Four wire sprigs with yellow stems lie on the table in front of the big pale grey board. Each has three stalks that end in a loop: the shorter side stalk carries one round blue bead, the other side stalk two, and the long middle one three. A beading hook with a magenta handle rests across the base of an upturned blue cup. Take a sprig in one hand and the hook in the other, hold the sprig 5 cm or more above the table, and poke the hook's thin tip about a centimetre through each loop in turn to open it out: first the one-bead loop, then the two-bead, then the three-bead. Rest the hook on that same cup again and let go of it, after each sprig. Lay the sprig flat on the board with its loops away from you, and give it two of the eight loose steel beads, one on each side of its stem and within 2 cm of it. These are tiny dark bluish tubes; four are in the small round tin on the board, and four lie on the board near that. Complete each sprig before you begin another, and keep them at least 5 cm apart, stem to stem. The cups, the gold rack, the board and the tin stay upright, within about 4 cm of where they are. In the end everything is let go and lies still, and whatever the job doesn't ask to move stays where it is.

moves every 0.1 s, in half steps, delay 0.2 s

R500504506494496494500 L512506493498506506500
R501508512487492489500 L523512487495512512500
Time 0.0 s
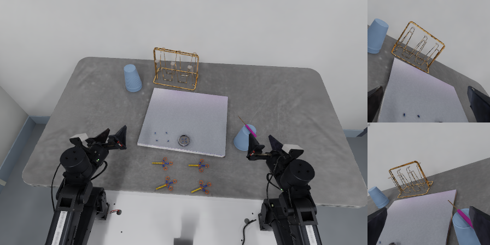C556 R567653341477511597589541517088 L446653348536511593579444476088

R499514524472480476460 L554528471488526531460
R500520534462472462460 L577538457483536545460
R501528542451462451465 L595552446480546557460
R501536546444458445485 L599560444478548565476
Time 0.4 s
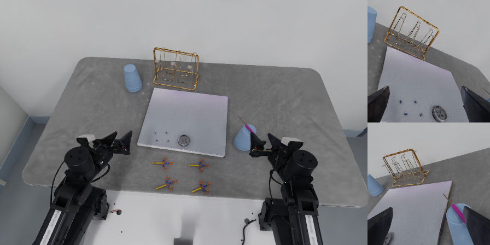C556 R568655345473526593592535517066 L454656344547520586581451468065

R505540546440456442495 L605560441478552567488
R507542546438456440500 L608558439478554567500
R508538536447462447500 L610556437478556565500
R510534527455468457500 L612556435478556565500
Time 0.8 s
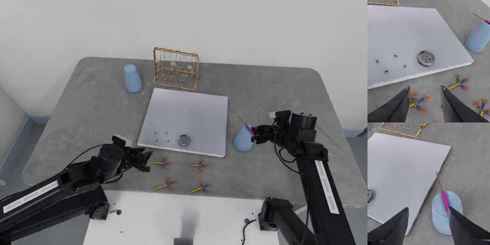C556 R569660355468566568594513531042 L475668332558555560580477444031

R509522511470480472500 L612558433476558564500
R504512506483488483500 L610558431474560564500
R502506498492494493500 L590550440477552554500
L575542447481544547500
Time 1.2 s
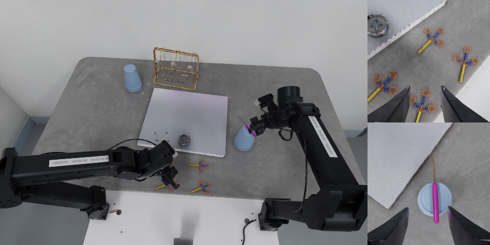C556 R570666360477587543589501545042 L497678321544585530560497420031

L542528465486530533500
L521518477491518521500
L503508488497508510500
L501504492498506504500
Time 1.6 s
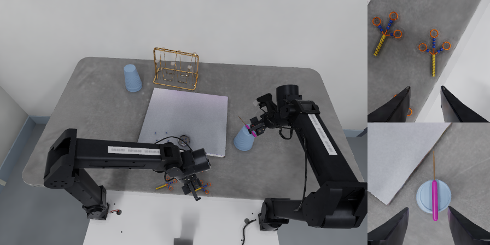C556 R570666360478588541588500547042 L510686313525596511539500408031

L500502496
hold
hold
R504510506500500500483 L510512497498500502489
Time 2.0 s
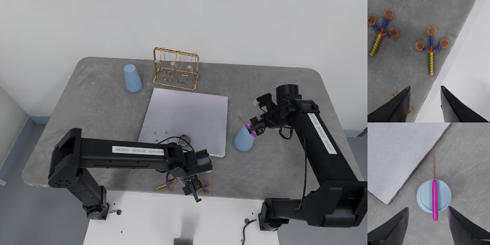C556 R570666360478589541588500547042 L510686312523597510537501407031

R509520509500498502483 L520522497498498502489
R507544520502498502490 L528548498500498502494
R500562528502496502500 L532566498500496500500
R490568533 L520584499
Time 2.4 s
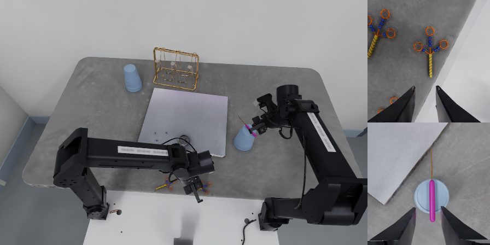C556 R572668361478589540588500547026 L512689312521597509537501407020

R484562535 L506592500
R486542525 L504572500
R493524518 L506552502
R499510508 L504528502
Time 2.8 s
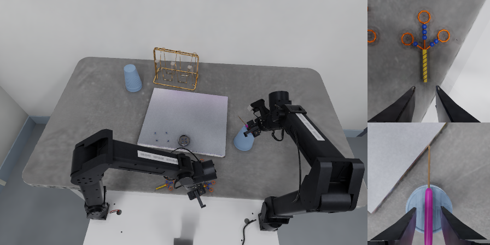C556 R570681365477589539587501550025 L515704312521597509537501407020

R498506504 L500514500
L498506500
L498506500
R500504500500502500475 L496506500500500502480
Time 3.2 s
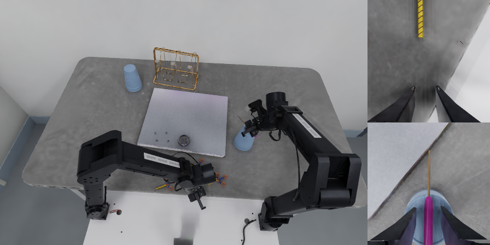C556 R570682367477589540587500550025 L516709312522597509538500407020

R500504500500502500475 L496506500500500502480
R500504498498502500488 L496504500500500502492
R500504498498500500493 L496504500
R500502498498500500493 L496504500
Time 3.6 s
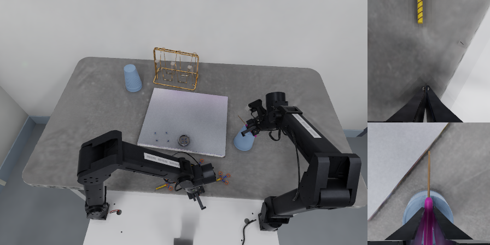C556 R570682367477588541587500549008 L516709312522597509538500407000

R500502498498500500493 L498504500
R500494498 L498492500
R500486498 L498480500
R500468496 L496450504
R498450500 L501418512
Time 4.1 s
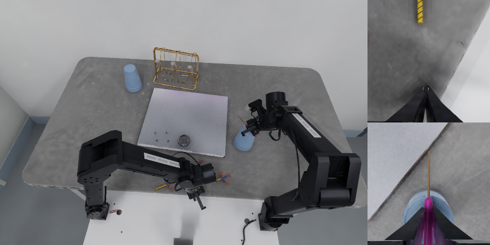C556 R570682367477589540587500549008 L515709312521597509538501407000

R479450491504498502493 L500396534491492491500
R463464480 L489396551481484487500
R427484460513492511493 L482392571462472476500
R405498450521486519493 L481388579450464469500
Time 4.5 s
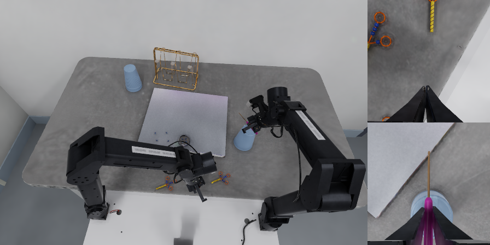C556 R567675366477589540587500550008 L515695316523597507542497409000

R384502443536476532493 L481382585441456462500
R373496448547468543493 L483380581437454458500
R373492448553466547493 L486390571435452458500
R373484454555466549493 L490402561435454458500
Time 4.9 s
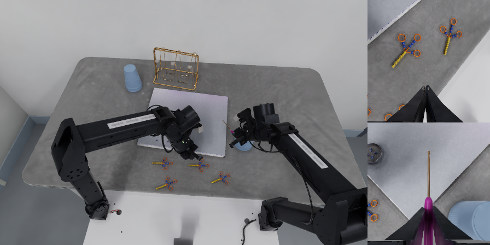C556 R549677354461578548580503561008 L511675334543589488560461430000

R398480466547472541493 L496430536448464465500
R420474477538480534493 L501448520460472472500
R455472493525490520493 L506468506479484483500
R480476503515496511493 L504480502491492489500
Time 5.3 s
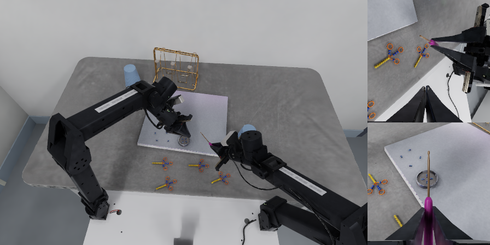C556 R528679344433551554564503577008 L508661345567570475563429469000

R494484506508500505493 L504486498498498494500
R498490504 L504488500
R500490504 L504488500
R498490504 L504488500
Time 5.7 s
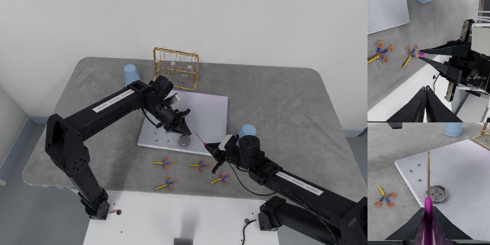C556 R524677343428543555561501579008 L509659346571565474561424479000

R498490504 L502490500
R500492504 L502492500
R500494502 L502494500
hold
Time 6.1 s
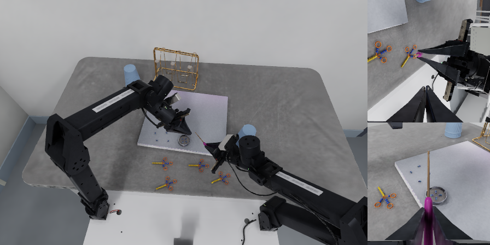C556 R524677343428542556561500579008 L509658346572564474561423479000

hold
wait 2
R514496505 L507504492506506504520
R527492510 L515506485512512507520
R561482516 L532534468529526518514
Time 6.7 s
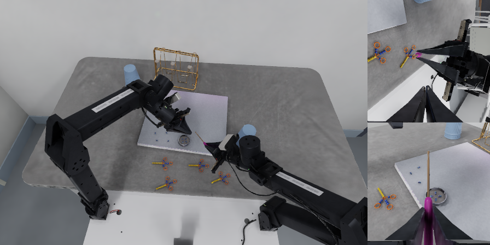C556 R524676344428541556562500579008 L509658346572564474560423478003

R586474523 L543560457542534527500
R610468527498494498493 L557594442556544537500
R620468527498490498493 L565612444566550538500
R607472519498490500493 L567626444569552540500
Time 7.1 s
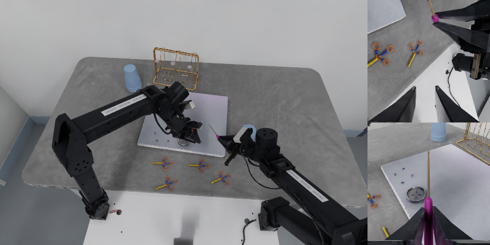C556 R539671350430540559565500576008 L517664338559576475562437453019

R589476512498490502493 L565630448569552540500
R552486505500490502493 L556620458560544534500
R526492498500490502493 L548610469552536527500
R506496494500492502493 L529580490535520518500
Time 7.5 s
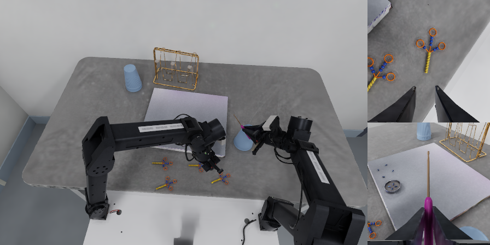C556 R560665356430541559565500576008 L529687324532594493548477415019

R500496494 L516558501523512511500
R494498494 L505528510510504503500
R494498494 L500512508506500502500
R494498494 L496508504
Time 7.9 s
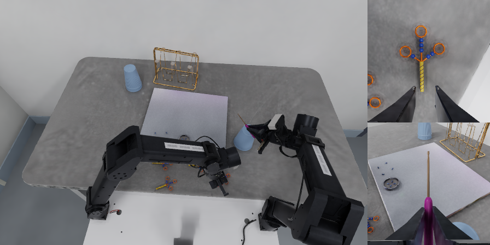C556 R562665356429541557563500578008 L535701320522597507536498407019

R494498494 L494508504
R496498496 L494508504
L494508502
L496508502
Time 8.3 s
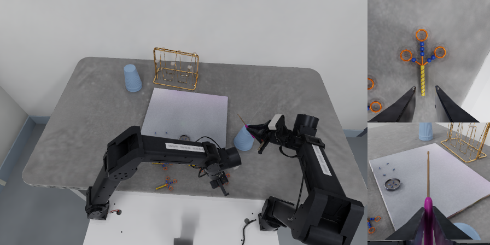C556 R562665356428541557562500578008 L535701321523597508536499407019

L496506500
L498504500
hold
hold
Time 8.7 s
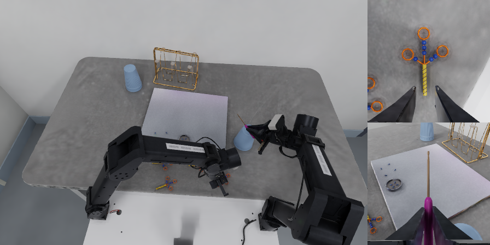C556 R562665355428541556562501579008 L535702321522597509536500407019

hold
L502506502
L504512504
L504528506
L504538506500498498500
L502534506
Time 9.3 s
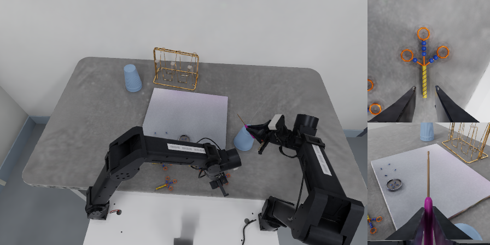C556 R562665356428541556562501579008 L535704321522597509536500407019

L502522504
L504508504
L500506504
L498506502
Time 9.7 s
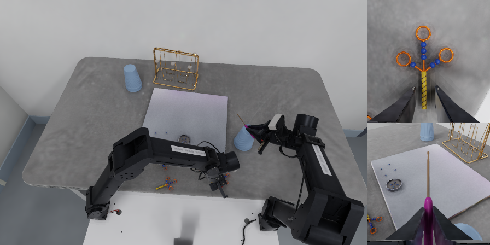C556 R562665356428541556562501579008 L536709321522597509536500407019

L498506502
L496506502500498502481
L496506502500498502481
L496504500498500502492
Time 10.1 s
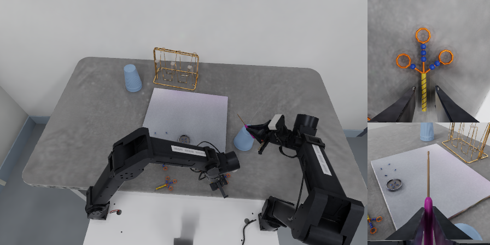C556 R562665356428541556562501579008 L536709321523597509536500407014

L496504500
L496504500
L496504500
L496492500
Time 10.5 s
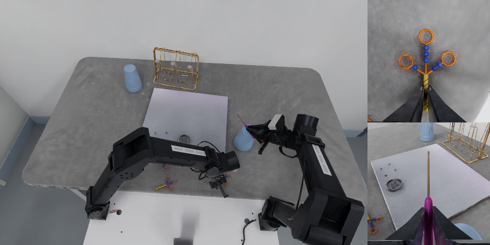C556 R562665356428541556562501579008 L536709322523597509537500407004

L496482498
L490450503
L490418507
L480392525491492491497
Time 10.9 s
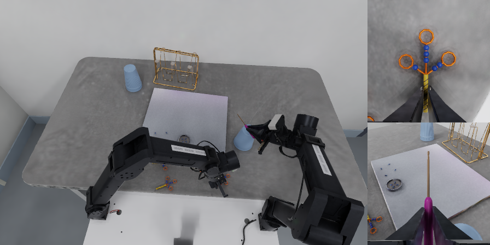C556 R562665356428541556562501579008 L535708322521597508537500407004

L466388536483484485497
R486504495 L443386552464470476497
R473508492 L433382556452460467497
R441522482 L426380561440452462497
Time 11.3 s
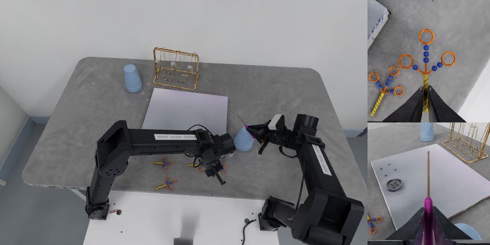C556 R561664355428540556561501579008 L530691327526597503544491411004

R414532475 L427382557435450458497
R390536471498506500493 L435392544435450458497
R382536473500510500493 L446400537437452458497
R394530479500512502493 L467426520448464465497
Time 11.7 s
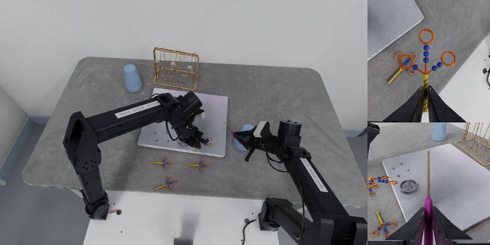C556 R547669350426541553558500582008 L515670341550585483563451440004

R413522485502514502493 L481448511460472472497
R446512497502514502493 L496468498477486483497
R472506504502512502493 L502476498491494489497
R495500508502510502493 L506482496500498492497
